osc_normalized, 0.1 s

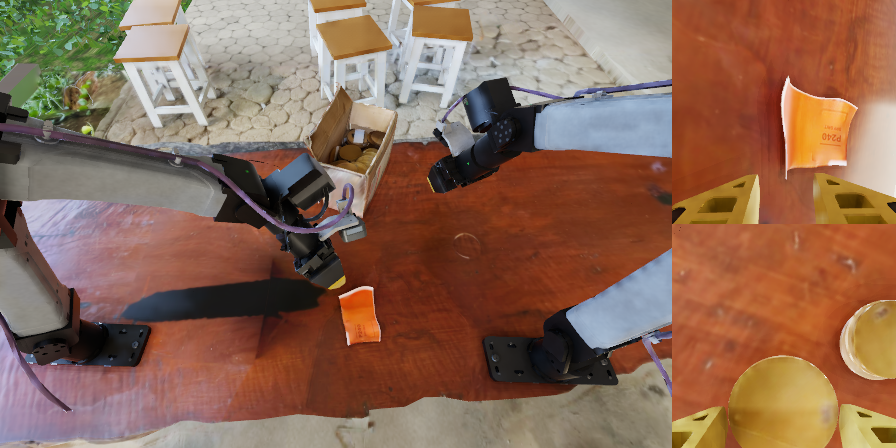R 355 -277 65, 40 17 -90, 44 -90 2, 50. L 119 -41 61, -32 -59 -74, -79 -27 55, 22. Camera -91 -58 552, 55 4 -84, 4 -100 -2

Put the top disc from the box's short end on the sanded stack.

[0.029, -0.038, 0.002, 0.001, -0.002, -0.005, 0.01, 0.000, 0.000, 0.000, 0.000, 0.000, 0.000, 0.53]
